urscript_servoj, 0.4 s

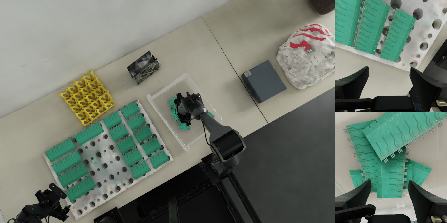R joints 2 102 -54 10 45 97, 302 -261 53, 2 12 -99, -98 21 0, 74. L joints 30 84 -49 0 61 97, 203 407 128, -1 -1 -100, -92 -38 1, 82. Camera 194 -121 1111, 13 -8 -99, -48 -88 0
servoj([0.0434, 1.7878, -0.9502, 0.1767, 0.7889, 1.6884]) # right
rq_move(65) # right
servoj([0.5165, 1.4595, -0.8522, -0.0085, 1.0686, 1.6971]) # left
rq_move(44) # left

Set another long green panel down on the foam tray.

servoj([0.0549, 1.8148, -0.9270, 0.1869, 0.7269, 1.6638]) # right
rq_move(67) # right
